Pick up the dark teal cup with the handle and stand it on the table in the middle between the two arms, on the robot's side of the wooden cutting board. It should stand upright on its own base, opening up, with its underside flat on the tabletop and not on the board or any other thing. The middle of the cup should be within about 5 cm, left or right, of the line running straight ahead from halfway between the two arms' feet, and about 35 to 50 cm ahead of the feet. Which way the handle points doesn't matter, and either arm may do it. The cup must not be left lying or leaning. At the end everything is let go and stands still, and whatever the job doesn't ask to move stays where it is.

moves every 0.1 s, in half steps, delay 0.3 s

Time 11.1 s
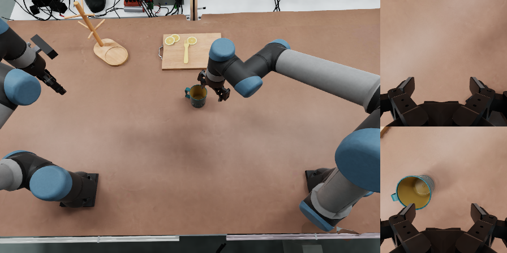C568 R518714372495600505576507435085 L374676360503600503574500433085

hold
hold
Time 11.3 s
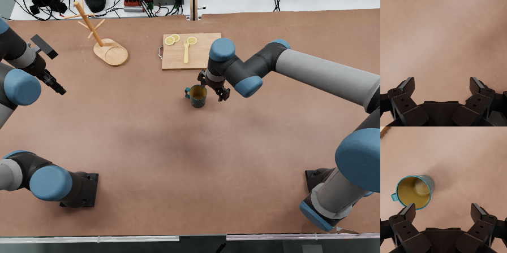C568 R518714372495600505576507435085 L374676360503600503574500433085

hold
hold
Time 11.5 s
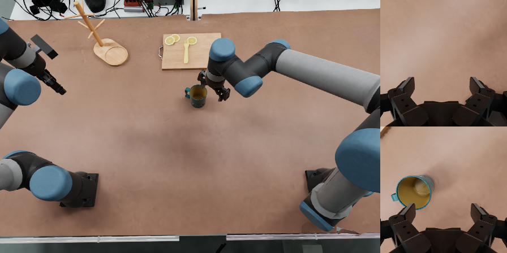C568 R518714372495600505576507435085 L374676360503600503574500433085

hold
hold
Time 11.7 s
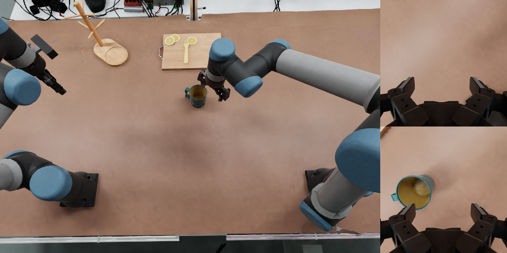C568 R518714372495600505576507435085 L374676360503600503574500433085

hold
hold
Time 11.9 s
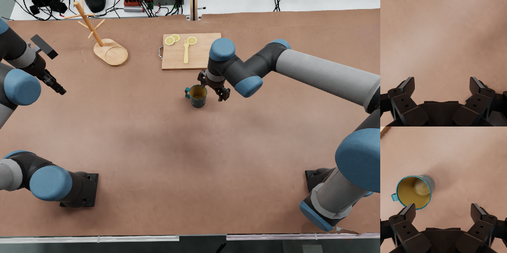C568 R518714372495600505576507435085 L374676360503600503574500433085

done
